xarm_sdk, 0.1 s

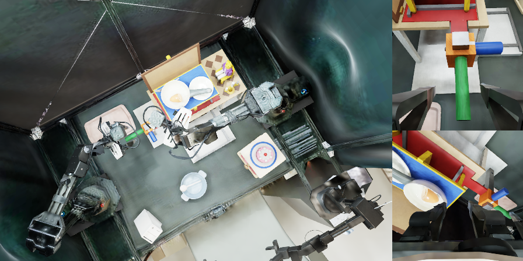R 109 -12 307, 54 3 -84, -50 82 -28, 38. L 155 169 216, 1 -71 -71, -100 0 -1, 54. Camera -109 9 1459, 12 -7 -99, -48 -88 0
right.set_servo_cartesian([108.9, -12.1, 306.5, -161.4, 27.1, -140.2])
right.set_gripper_position(513)
left.set_servo_cartesian([155.3, 169.4, 215.8, -179.3, -44.9, -90.6])
left.set_gripper_position(738)

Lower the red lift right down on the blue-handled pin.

right.set_servo_cartesian([97.0, 20.1, 294.8, -161.7, 36.8, -147.3])
right.set_gripper_position(519)
left.set_servo_cartesian([159.6, 169.4, 196.9, -179.3, -45.1, -89.4])
left.set_gripper_position(736)
